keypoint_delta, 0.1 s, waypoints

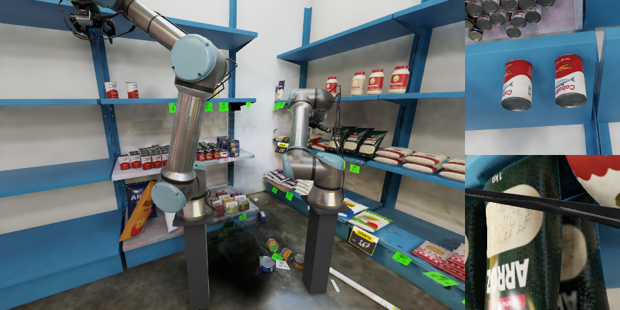R 768 233 1521, 84 46 -28, 25 13 96, 88. L -545 -257 908, -25 53 81, -96 0 -29, 66. Camera 794, 0 26 97, 100 1 0

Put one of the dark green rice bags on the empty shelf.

R531507491478498479506493471 L500500500496500499504500502
